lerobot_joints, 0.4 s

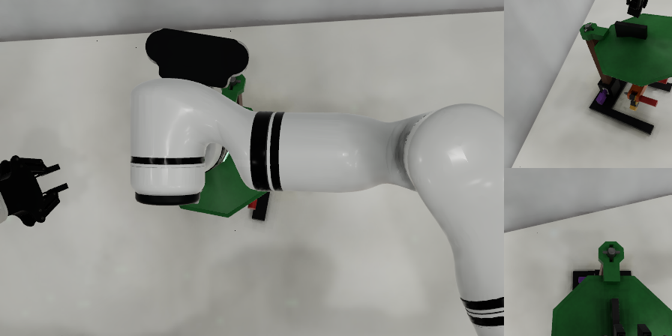R joints 113 93 -152 -65 89 83 99, 385 11 278, 34 -11 -93, -28 -96 1, 16. L joints -27 -39 142 101 45 24 -93, 366 242 228, 45 -43 -78, -89 -29 -36, 21. Camera 111 -3 1038, 29 -3 -96, -9 -100 0
{"right_j1.pos": 113.0, "right_j2.pos": 92.8, "right_j3.pos": -151.7, "right_j4.pos": -65.1, "right_j5.pos": 89.2, "right_j6.pos": 83.4, "right_j7.pos": 98.8, "right_grip.pos": 26, "left_j1.pos": -27.1, "left_j2.pos": -39.5, "left_j3.pos": 142.4, "left_j4.pos": 101.4, "left_j5.pos": 45.2, "left_j6.pos": 23.9, "left_j7.pos": -92.5, "left_grip.pos": 34}

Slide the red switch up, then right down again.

{"right_j1.pos": 108.3, "right_j2.pos": 86.7, "right_j3.pos": -152.2, "right_j4.pos": -69.5, "right_j5.pos": 88.7, "right_j6.pos": 82.6, "right_j7.pos": 95.9, "right_grip.pos": 25, "left_j1.pos": -20.1, "left_j2.pos": -47.7, "left_j3.pos": 144.9, "left_j4.pos": 107.5, "left_j5.pos": 46.8, "left_j6.pos": 8.5, "left_j7.pos": -93.0, "left_grip.pos": 34}
